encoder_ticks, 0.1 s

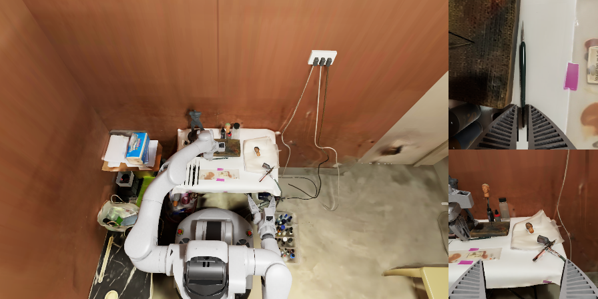R joints -143 5 8 -165 6 -25 8, 355 -247 154, 93 3 -38, 1 -100 -5, 119. L joints -24 -4 134 -41 -60 35 -49, 660 37 23, 18 -3 -98, -98 -10 -17, 14. Camera -115 -44 1391, 52 0 -85, 2 -100 2
424,2103,2136,165,2114,1761,2134,119,1771,1999,3569,1587,1362,2442,1490,14

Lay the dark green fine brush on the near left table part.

424,2103,2136,165,2114,1761,2134,119,1781,1996,3570,1597,1365,2435,1488,15
